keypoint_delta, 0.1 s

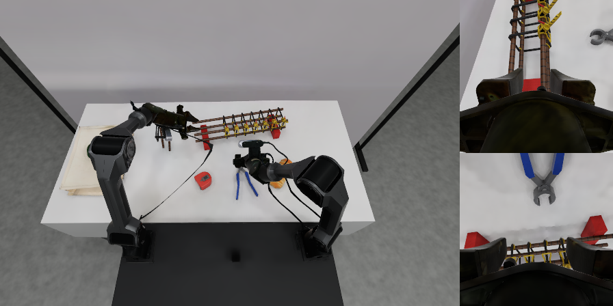R 86 877 499, -12 73 67, -99 -9 -9, 75. L -136 819 619, 66 68 32, 20 25 -95, 35. Camera 1003, 1 86 51, 100 -1 0

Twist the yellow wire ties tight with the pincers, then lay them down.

R518471507502496505494482514 L500500500501501496499499504
